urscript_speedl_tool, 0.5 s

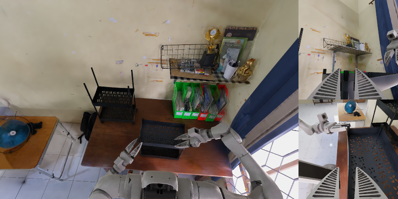R 213 1018 424, -71 70 6, 12 3 99, 39. L -58 1059 445, 63 -34 70, 74 0 -67, 33. Camera 1389, 1 78 62, 100 -2 0

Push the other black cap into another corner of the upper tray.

speedl(in_tool([0.000, 0.000, 0.000, 0.00, 0.00, 0.00]), a=5) # right
rq_move(171) # right
speedl(in_tool([0.102, -0.001, -0.094, 0.00, 0.00, 0.00]), a=5) # left
rq_move(182) # left
